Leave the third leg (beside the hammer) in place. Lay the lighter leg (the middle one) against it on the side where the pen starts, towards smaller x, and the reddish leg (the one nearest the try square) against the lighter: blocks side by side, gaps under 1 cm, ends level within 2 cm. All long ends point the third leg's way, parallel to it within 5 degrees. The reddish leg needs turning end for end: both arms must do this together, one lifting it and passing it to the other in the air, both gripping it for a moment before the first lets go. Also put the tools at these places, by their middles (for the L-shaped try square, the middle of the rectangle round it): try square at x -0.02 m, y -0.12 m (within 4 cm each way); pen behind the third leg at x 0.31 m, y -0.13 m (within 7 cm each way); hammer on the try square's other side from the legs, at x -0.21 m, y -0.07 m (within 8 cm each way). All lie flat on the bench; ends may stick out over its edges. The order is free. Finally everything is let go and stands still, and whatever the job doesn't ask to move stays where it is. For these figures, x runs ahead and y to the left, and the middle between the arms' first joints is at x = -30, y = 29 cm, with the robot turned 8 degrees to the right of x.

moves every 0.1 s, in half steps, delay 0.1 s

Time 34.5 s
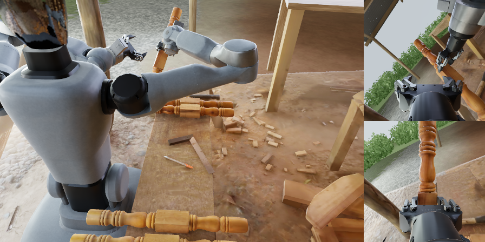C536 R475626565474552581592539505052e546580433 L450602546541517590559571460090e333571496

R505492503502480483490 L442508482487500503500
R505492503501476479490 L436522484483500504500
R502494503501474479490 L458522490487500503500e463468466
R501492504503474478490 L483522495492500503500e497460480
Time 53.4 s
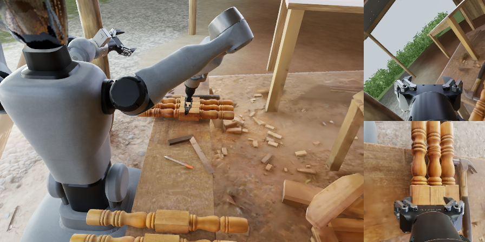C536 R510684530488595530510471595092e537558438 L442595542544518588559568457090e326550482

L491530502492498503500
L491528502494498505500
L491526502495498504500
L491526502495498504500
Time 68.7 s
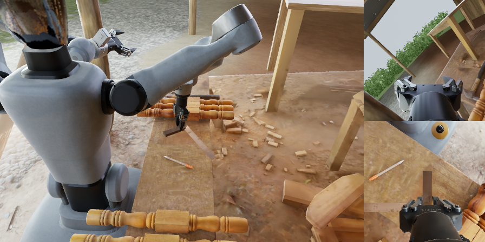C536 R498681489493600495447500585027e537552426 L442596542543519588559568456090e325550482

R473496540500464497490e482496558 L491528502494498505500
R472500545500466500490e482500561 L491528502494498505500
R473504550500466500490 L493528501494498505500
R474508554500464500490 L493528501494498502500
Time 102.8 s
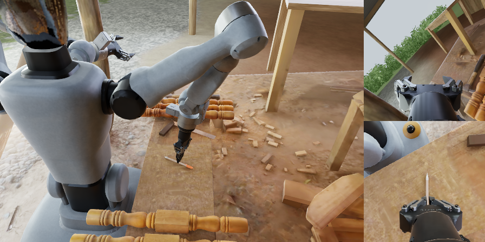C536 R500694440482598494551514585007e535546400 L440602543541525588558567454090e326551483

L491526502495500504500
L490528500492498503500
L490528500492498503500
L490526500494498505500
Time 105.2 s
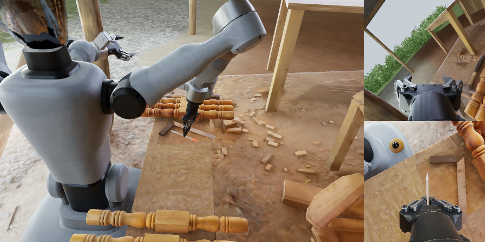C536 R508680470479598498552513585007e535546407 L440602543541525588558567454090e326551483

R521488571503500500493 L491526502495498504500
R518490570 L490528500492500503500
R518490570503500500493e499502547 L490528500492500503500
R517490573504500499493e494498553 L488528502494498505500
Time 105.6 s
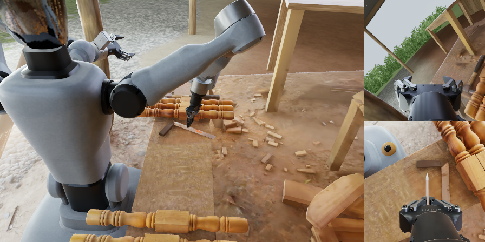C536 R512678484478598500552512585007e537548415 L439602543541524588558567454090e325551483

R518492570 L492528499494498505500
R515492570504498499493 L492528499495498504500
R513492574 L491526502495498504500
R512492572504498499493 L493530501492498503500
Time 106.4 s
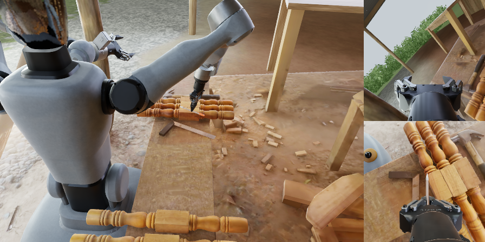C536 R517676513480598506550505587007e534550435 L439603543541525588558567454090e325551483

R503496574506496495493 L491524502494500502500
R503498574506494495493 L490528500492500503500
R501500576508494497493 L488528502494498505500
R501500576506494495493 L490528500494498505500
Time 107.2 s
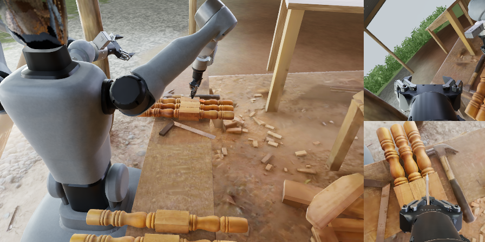C536 R518675543486598515543493590007e525554455 L439602543541524588558568454090e325551483

R494500576508494494493 L492528499492498503500
R496500575508494494493 L493526501494498505500
R495500573508492494493 L493526501495498504500
R497502574508494494493 L491526502495498504500
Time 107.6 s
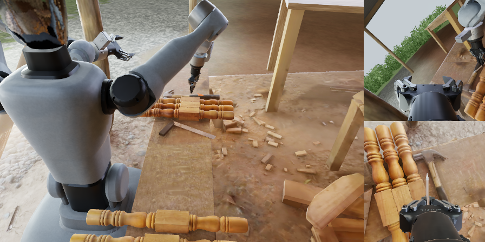C536 R517675558489597520539486591007e520558464 L439602543541524588558568454090e325551483

R496504575508494494493 L491528502492500503500
R495504568506494495493 L493528501492500503500
R495506568506494495493e477536539 L488526502495498504500
R495508573508494494493e476542540 L490526500495498504500
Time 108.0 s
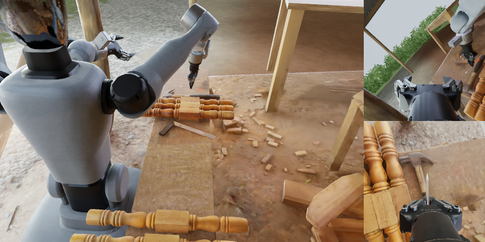C536 R518676572493597524534480592007e515563472 L440602543541524588558567454090e325551483

R491508556506496498493 L490528500494498505500
R492524547506496498493 L491528502494498505500
R496538549505496496493 L493528501494498505500
R493532533 L491528502492498503500
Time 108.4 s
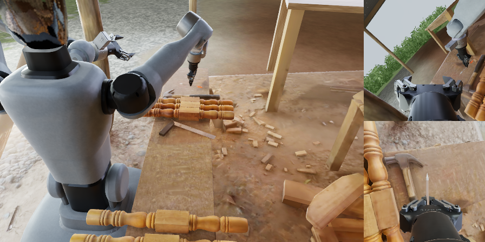C536 R517680583495596528531475592007e511570478 L440602543541525588558567454090e325551483

R494532518 L491526502494498502500
R496534511503498500493 L491526502495498504500
R493538508 L490526500495498504500
R494528505 L490528500494498505500
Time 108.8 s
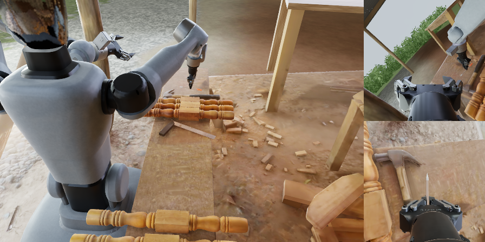C536 R517687585495596529530474592007e509576482 L440602543541524588558567454090e325551483

R494520505 L490528500492498503500
R494516505 L491528502492498503500
R492514503 L493526501495498504500
R492512503 L491526502495498504500
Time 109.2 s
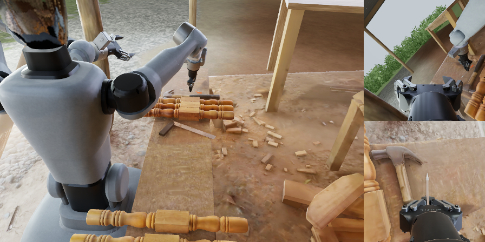C536 R517691586495596529530474592007e508579483 L439602543541524588558568454090e325551483

R491510505 L493528501492500503500
R491510505 L490528500492498503500
R492510503 L488526502495498504500
R492508503 L491526502495498504500
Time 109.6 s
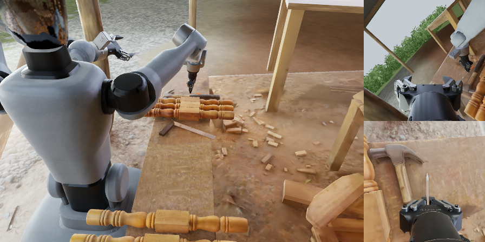C536 R517693586495596529530474592007e508580483 L439602543541524588558568454090e325551483

R492504503 L492528499492498503500
R492500503 L492530499492498503500
R494498505 L493526501494500505500
R492498503 L493526501494500505500
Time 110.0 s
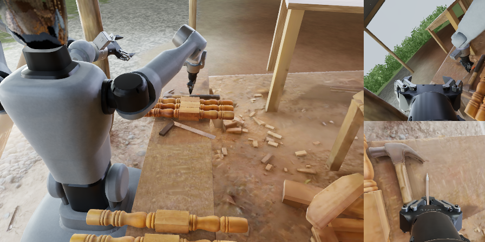C536 R517694586495596529530474592007e508581483 L440602543541525588558567454090e325551483

R492498503 L490526503495498504500
R492498503 L490526503494498502500
R492498503 L488528502492498503500
R492498503 L490528500492498503500
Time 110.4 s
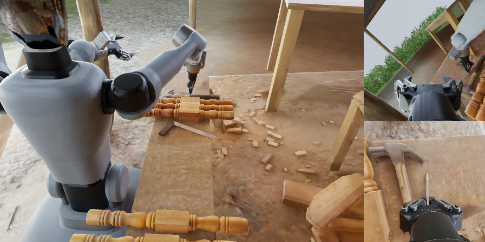C536 R517694586495596529530474592007e508581483 L440602543541525588558567454090e325551483

R492498503 L491528502495498504500
R492498503 L491526502495498504500
R494498502 L490528500494498505500
R496500501 L490528500492498503500
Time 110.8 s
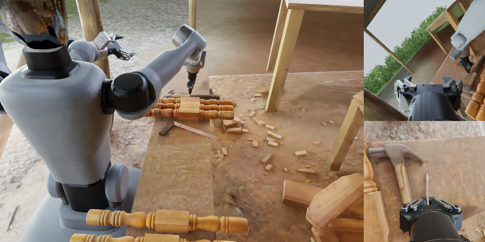C536 R517694586495596529530474592007e508581483 L439602543541524588558567454090e325551483

L493528501492498503500
L493528501494498505500
L493526501495498504500
L491526502495498504500
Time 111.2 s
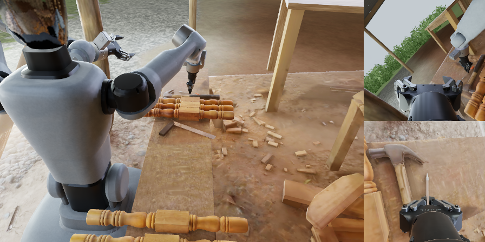C536 R517694586494596529530474592007e507581484 L440602543541524588558568454090e325551483

L490526500492498503500
L490528500492498503500
L491526502495500504500
L491526502495500504500
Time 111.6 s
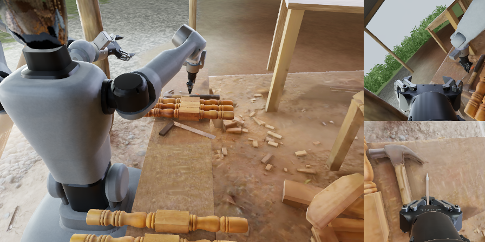C536 R516694586494596529530474592007e507581484 L440602543541524588558568454090e325551483

L488530502492498503500
L490530500492498503500
L492528499492498503500
L492528499492498503500
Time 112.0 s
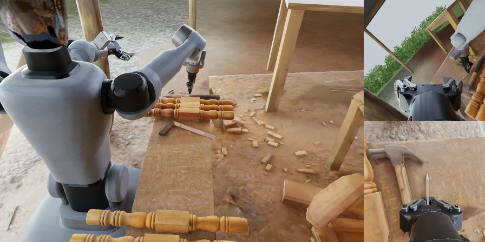C536 R516694586494596529530474592007e507581484 L439602543541525588558567454090e325551483

L493526501495498504500
L493526501495498504500
L492528499494498505500
L490528500492498503500
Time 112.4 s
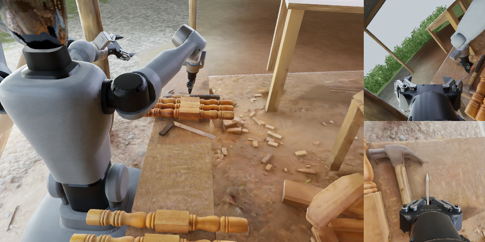C536 R516694586494596529530474592007e507581484 L440602543541525588558567454090e326551483

L491526502494498502500
L491526502495500504500
L490526500494500505500
L488530502492498503500
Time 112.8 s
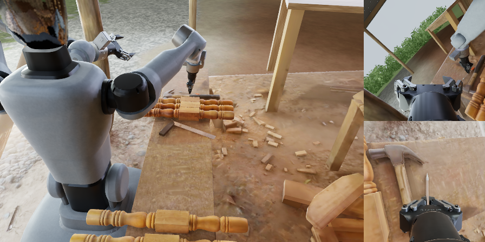C536 R516694586494596529530474592007e507581484 L440602543541524588558567454090e325551483

R500498500500500500521 L490528500492498503500
R500498500500500500521 L492528499495498504500
R500498500500500500517 L492526499495498504500
R502500499500500500505 L492528499492498503500
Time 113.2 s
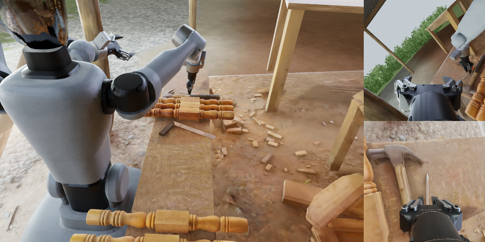C536 R516694586494595529530474592026e507581484 L439602543541524588558568455090e325551483

L492530499492498503500
L493528501494498505500
L493526501494498505500
L491526502495498504500
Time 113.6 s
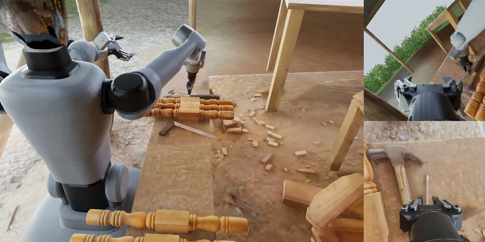C536 R516693586494595529530474592027e507581484 L439603543541525588558567454090e325551483

L491524502495500504500
L491528502492500503500
L488528502492498503500
L490526500495498504500
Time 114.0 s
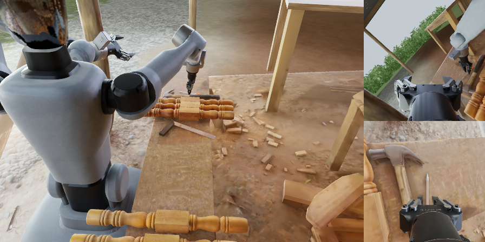C536 R516693586494595529530474592027e507581483 L440602543542525588558567454090e325551483

L490526500495498504500
L492528499492498503500
L492528499492498503500
L493526501495498504500
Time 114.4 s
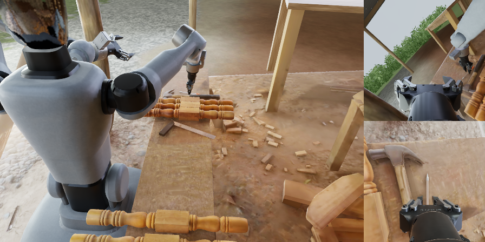C536 R516693586494595529530474592027e507581483 L439602543541525588558567454090e325551483

L493526501495498504500
L493528501494498505500
L491528502492498503500
L491526502494498502500
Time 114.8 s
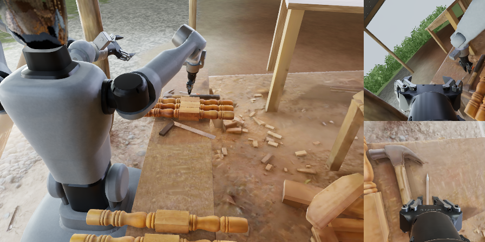C536 R516693586494595529530474592027e508581483 L440602543541525588558567454090e326551483

L491526502495498504500
L491526502494498505500
L490528500492500503500
L491526502494500502500
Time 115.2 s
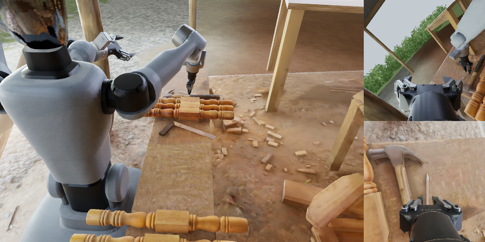C536 R516693586494595529530474592027e508581483 L440602543541525588558567454090e326551483

L488526502495498504500
L490530500494498505500
L492530499494498505500
L492530499494498505500
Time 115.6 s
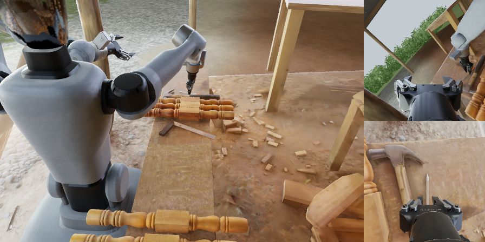C536 R516693586494595529530474592027e508581483 L440602543541524588558567454090e325551483

L490528500494498505500
L490528500492498503500
L491528502492498503500
L493526501495498504500
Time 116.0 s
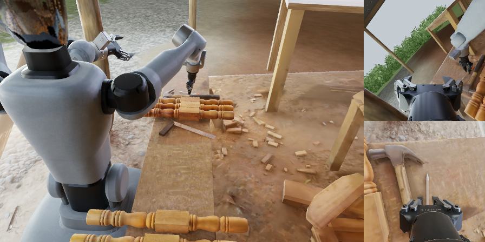C536 R516693586494595529530474592027e508581483 L440602543541525588558567454090e325551483

L491526502495498504500
L493528501492498503500
L490528500492498503500
L491526502495500504500
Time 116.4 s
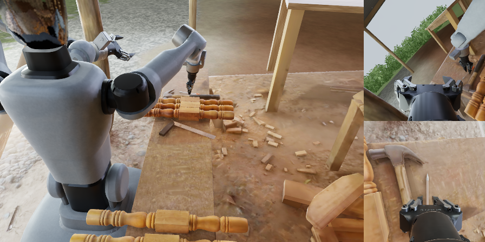C536 R516693586494595529530474592027e508581483 L439602543541525588558567454090e326551483

L491526502495500504500
L490530500492498503500
L492530499492498503500
L492528499492498503500
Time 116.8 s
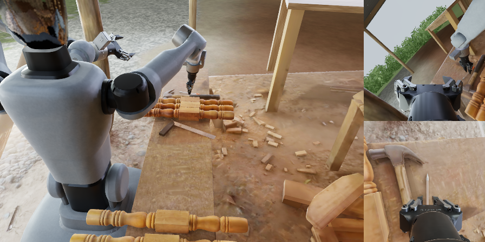C536 R516693586494595529530474592027e508581483 L439602543541524588558567454090e325551483

L492526499492498503500
L493526501495498504500
L493526501495498504500
L490528500494498505500
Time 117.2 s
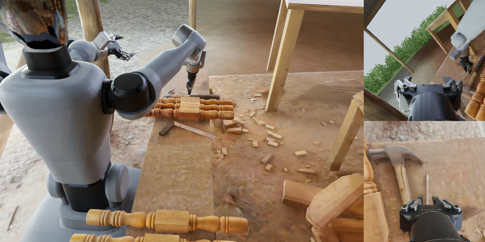C536 R516693586494595529530474592027e508581483 L440602543541524588558568455090e325551483

L490528500492498503500
L491528502492500503500
L491526502495500504500
L488526502495498504500
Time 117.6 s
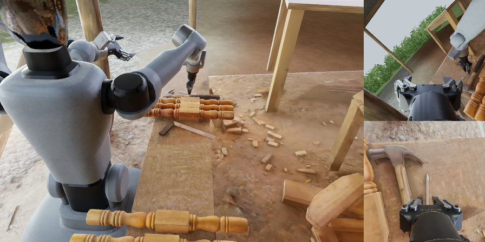C536 R516693586494595529530474592027e508581483 L440602543542524588558567454090e325551483

L490528500492498503500
L492528499492498503500
L492526499495498504500
L491526502495498504500
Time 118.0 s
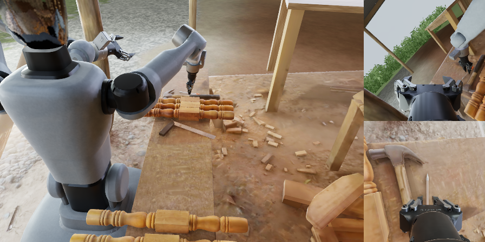C536 R516693586494595529530474592027e508581483 L439602543541524588558567454090e325551483

L493528501492498503500
L492528499492498503500
L493526501494498505500
L493526501495500504500
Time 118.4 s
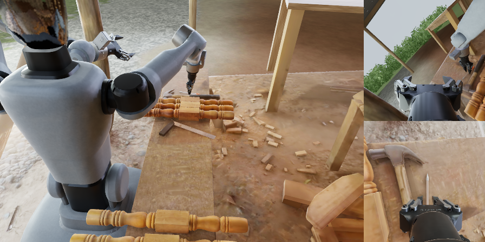C536 R516693586494595529530474592027e508581483 L439602543541525588558567454090e325551483

L491526502495500504500
L488530502492498503500
L490530500492498503500
L492528499492498503500
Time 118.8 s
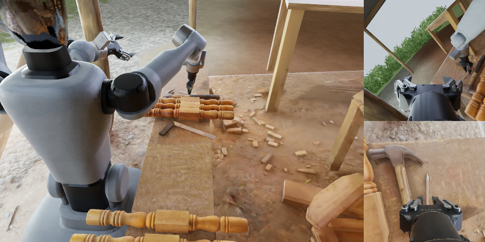C536 R516693586494595529530474592027e508581483 L439602543541524588558567454090e325551483

L492526499494498505500
L493526501495498504500
L491526502495498504500
L490528500492498503500
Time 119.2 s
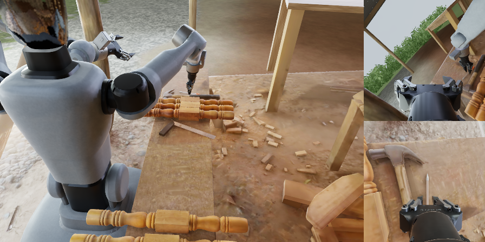C536 R516693586494595529530474592027e508581483 L440602543541524588558568454090e325551483

L490528500492498503500
L491526502495498504500
L493526501495500504500
L493528501492500503500
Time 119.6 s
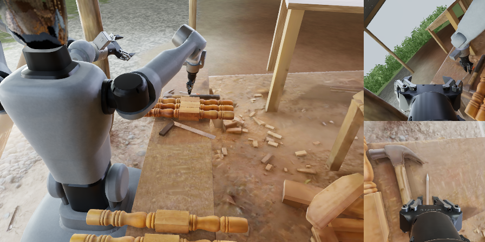C536 R516693586494595529530474592027e508581483 L440602543541524588558568454090e325551483

L490530500492498503500
L488528502494498505500
L490526500494498505500
L490528500494498502500
L491526502494498502500
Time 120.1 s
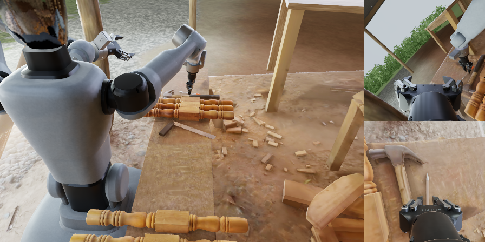C536 R516693586494595529530474592027e508581483 L439602543541524588558567454090e325551483

L492528499494498505500
L490528500494498505500
L493526501495498504500
L493526501495498504500
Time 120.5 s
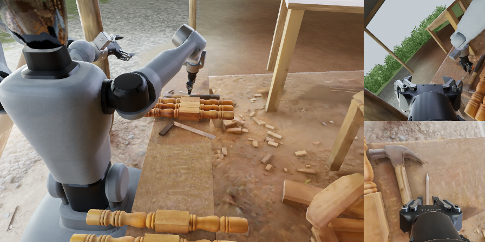C536 R516693586494595529530474592027e508581483 L439602543541524588558568454090e325551483

L493528501492498503500
L490528500492498503500
L491526502495500504500
L491526502495500504500
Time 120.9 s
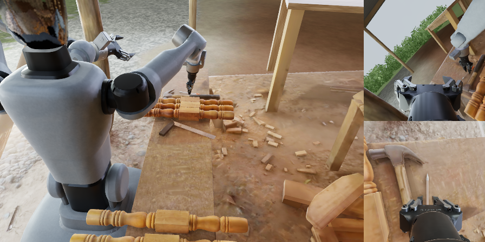C536 R516693586494595529530474592027e508581483 L440602543541524588558568454090e326551483

L490530500492498503500
L490530500492498503500
L492528499492498503500
L492526499492498503500
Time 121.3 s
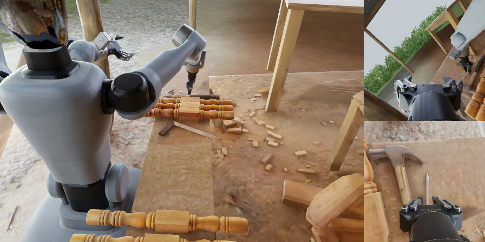C536 R516693586494595529530474592027e508581483 L439602543541524588558567454090e325551483

L493526501495498504500
L491526502495498504500
L490528500494498505500
L490528500492498503500
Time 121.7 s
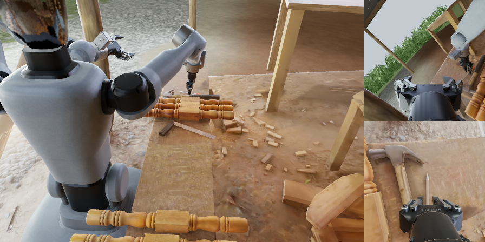C536 R516693586494595529530474592027e508581483 L440602543541524588558567454090e326551483

L491528502492498503500
L491526502494500505500
L491526502495500504500
L488526502495498504500
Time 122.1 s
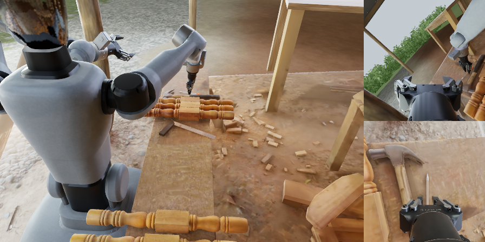C536 R516693586494595529530474592027e508581483 L440602543542524588558568454090e325551483

L490528500492498503500
L490528500492498503500
L490526500494498502500
L490526500495498504500
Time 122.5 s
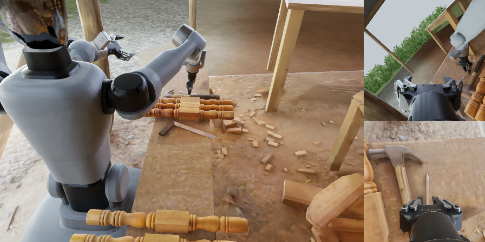C536 R516693586494595529530474592027e508581483 L440602543541524588558567454090e325551483

L490528500494498505500
L492528499494498505500
L493528501492498503500
L493526501492498503500
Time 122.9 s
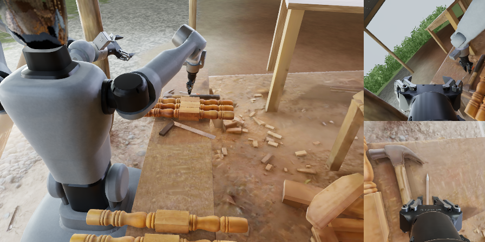C536 R516693586494595529530474592027e508581483 L439602543541525588558567454090e325551483

L491526502495498504500
L491526502495498504500
L490528500494498505500
L490530500492498503500
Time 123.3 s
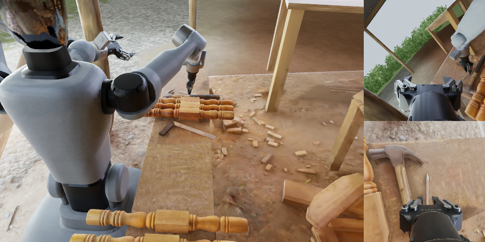C536 R516693586494595529530474592027e508581483 L439602543541524588558567454090e325551483

L493528501492500503500
L493528501495500504500
L490526503495498504500
L490530500492498503500
